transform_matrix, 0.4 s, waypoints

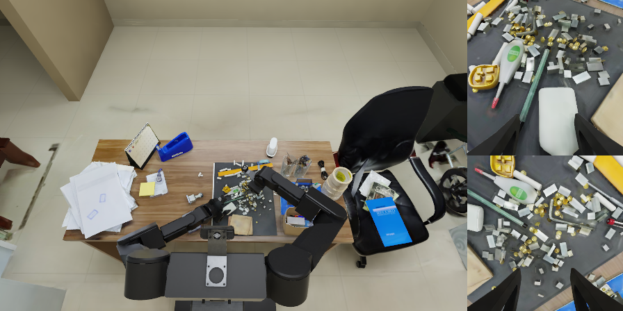R 453 -150 109, 13 17 -98, 79 -61 0, 49. L 378 -3 31, 48 -63 -61, -80 -60 -1, 54. Camera -108 -45 1263, 54 0 -84, 1 -100 0
right matrix: 0.597 0.792 0.127 0.453 0.774 -0.611 0.168 -0.150 0.210 -0.001 -0.978 0.109; gripper: 0.049
left matrix: 0.357 -0.799 0.483 0.378 -0.495 -0.601 -0.628 -0.003 0.792 -0.015 -0.610 0.031; gripper: 0.054

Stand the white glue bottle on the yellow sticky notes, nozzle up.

right matrix: 0.598 0.791 0.126 0.453 0.770 -0.611 0.183 -0.150 0.222 -0.012 -0.975 0.108; gripper: 0.051
left matrix: 0.384 -0.803 0.456 0.371 -0.514 -0.596 -0.617 -0.005 0.767 0.003 -0.641 0.015; gripper: 0.036
